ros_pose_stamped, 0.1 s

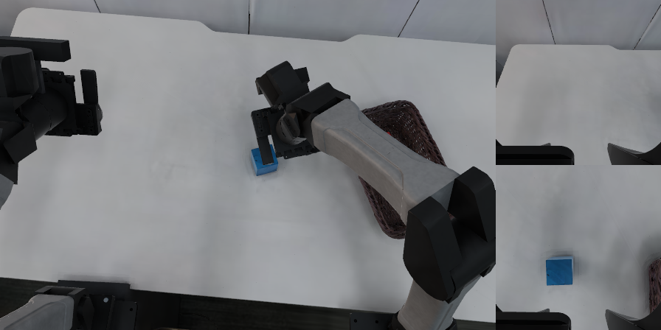R 325 -80 125, 30 8 -95, 29 -96 1, 74. L 331 301 252, 72 0 -70, -1 -100 -1, 74. Camera 21 1 877, 35 0 -94, 5 -100 2
right_pose: {position: {x: 0.3245, y: -0.0797, z: 0.1247}, orientation: {x: -0.977, y: -0.147, z: -0.153, w: 0.016}}
right_gripper: {position: 0.0738}
left_pose: {position: {x: 0.3313, y: 0.3013, z: 0.2521}, orientation: {x: -0.921, y: 0.006, z: -0.389, w: 0.004}}
left_gripper: {position: 0.0740}

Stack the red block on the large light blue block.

right_pose: {position: {x: 0.3275, y: -0.1147, z: 0.1513}, orientation: {x: -0.976, y: -0.163, z: -0.145, w: 0.018}}
right_gripper: {position: 0.0736}
left_pose: {position: {x: 0.3313, y: 0.3015, z: 0.2519}, orientation: {x: -0.922, y: 0.006, z: -0.388, w: 0.005}}
